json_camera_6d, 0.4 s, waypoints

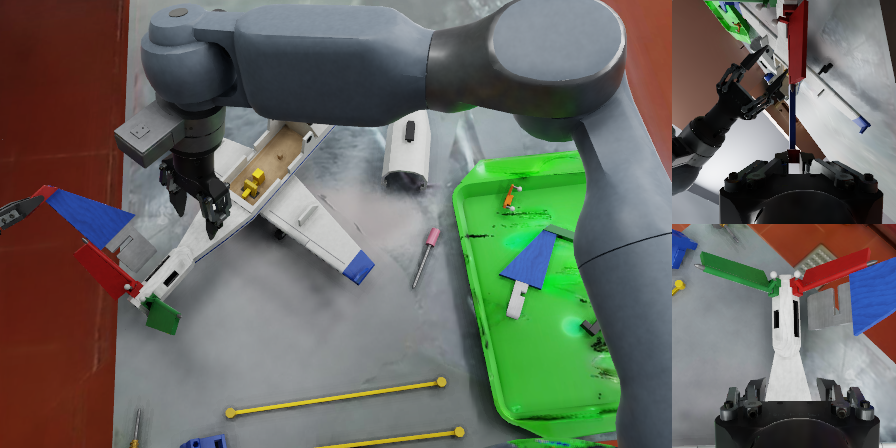R -194 0 865, -15 57 80, -79 -56 25, 56. L -375 -29 773, 73 -53 43, -56 -10 82, 12. Camera 900, 0 -41 -91
{"right": {"position": [-0.194, 0.000, 0.865], "rotation": [-0.597, 0.595, -0.537, -0.787, -0.562, 0.252], "gripper": 0.056}, "left": {"position": [-0.375, -0.029, 0.773], "rotation": [0.394, 0.841, 0.371, -0.558, -0.103, 0.823], "gripper": 0.012}}

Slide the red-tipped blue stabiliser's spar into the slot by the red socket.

{"right": {"position": [-0.205, 0.031, 0.889], "rotation": [-0.588, 0.597, -0.546, -0.794, -0.557, 0.245], "gripper": 0.056}, "left": {"position": [-0.367, -0.022, 0.773], "rotation": [0.405, 0.835, 0.374, -0.556, -0.099, 0.825], "gripper": 0.000}}
